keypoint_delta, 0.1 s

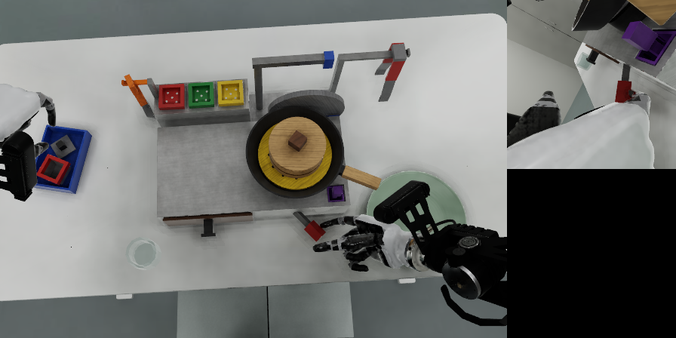R 88 790 128, -98 22 1, 20 86 48, 87, tips 0 99 197, 7 199 203, -15 120 159, -37 126 154, -58 132 150. L -332 651 265, 19 98 4, 21 -8 97, 27, tips 6 105 200, 7 167 213, 18 115 159, 40 119 155, 62 123 151. Camera 866, -3 95 30, 100 3 0

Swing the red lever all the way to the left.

R484498496507505464501511475t500501500i500499500l500500500 L500500500501499506499500495t500501500i500499500
